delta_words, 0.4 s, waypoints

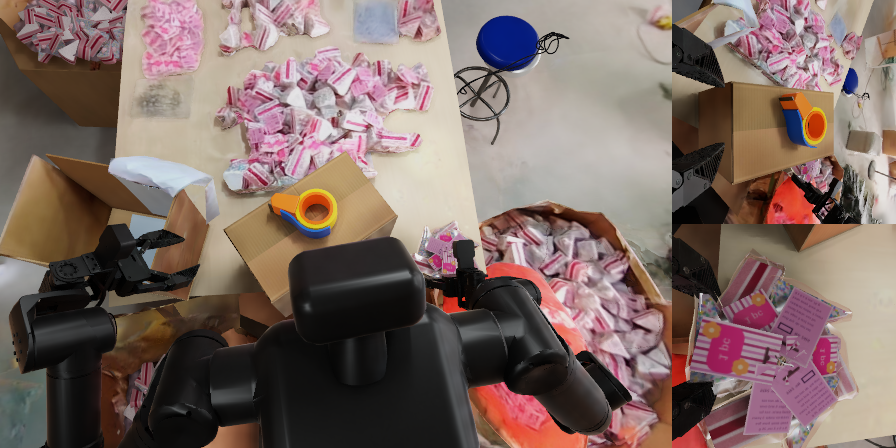R 306 1304 256, -13 93 34, 99 10 11, 74. L -302 892 225, 59 70 40, 57 -1 -82, 64. Camera 1342, 0 95 31, 100 0 0

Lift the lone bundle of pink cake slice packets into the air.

R left 6 up 87 away 35 tipaway 4 ccw 6 tipright 2 close 40 L right 0 tipaway 0 close 1
